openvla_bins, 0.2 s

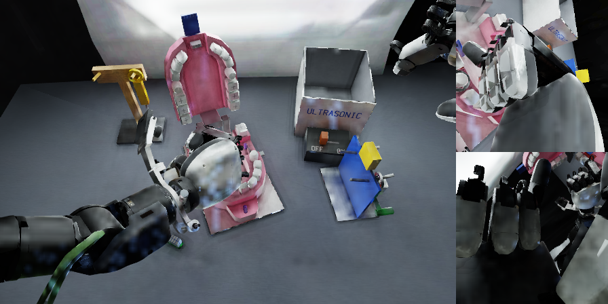R 248 -82 355, -37 42 82, 69 72 -6, 54, tips 38 111 71, 39 34 79, 25 72 4, 39 72 -9, 54 69 -26. L -57 7 521, -12 13 98, 94 -29 15, 31, tips 30 -97 69, 31 -43 70, 17 -69 6, 32 -69 -7, 46 -70 -20. Camera 485, -5 -59 -81

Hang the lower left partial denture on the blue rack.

128 128 128 128 128 128 150 128 128 128 128 128 128 128 128 128 128 128 128 128 128 128 128 128 130 128 128 128 93 128 128 128 128 128 128 128 128 128 128 128 128 128 128 128
